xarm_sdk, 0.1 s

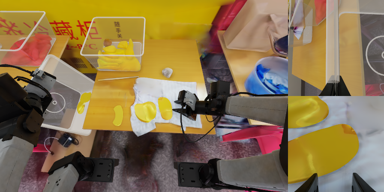R 271 -134 15, 26 77 -58, 96 -27 7, 38. L 238 420 181, 56 68 -46, -2 -55 -83, 3. Camera 58 -4 547, 44 4 -90, 4 -100 -2
right.set_servo_cartesian([271.1, -134.4, 15.2, 172.8, -54.0, 80.4])
right.set_gripper_position(327)
left.set_servo_cartesian([238.5, 420.2, 180.9, -119.1, -17.3, -29.9])
left.set_gripper_position(26)

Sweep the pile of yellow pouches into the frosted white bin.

right.set_servo_cartesian([259.8, -97.6, 12.9, 181.3, -53.7, 72.5])
right.set_gripper_position(325)
left.set_servo_cartesian([238.2, 420.3, 180.7, -119.1, -17.3, -29.9])
left.set_gripper_position(0)
